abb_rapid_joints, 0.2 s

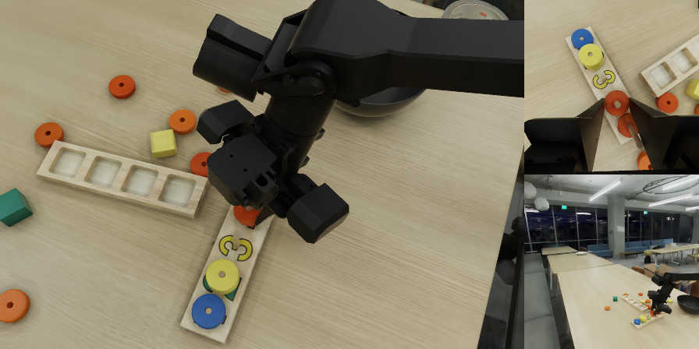R joints -17 132 114 -60 -22 -61, 490 -81 39, 29 31 -91, 73 -68 0, 33. Camera 456 129 549, 4 -44 -89, -100 -9 -1
MoveAbsJ [-16.9,131.7,113.6,-60.3,-22.4,-61.4], vmax, fine, tool0;
g_MoveTo 32.7;

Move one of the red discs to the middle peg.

MoveAbsJ [-16.8,131.3,116.9,-63.9,-22.4,-61.3], vmax, fine, tool0;
g_MoveTo 26.9;
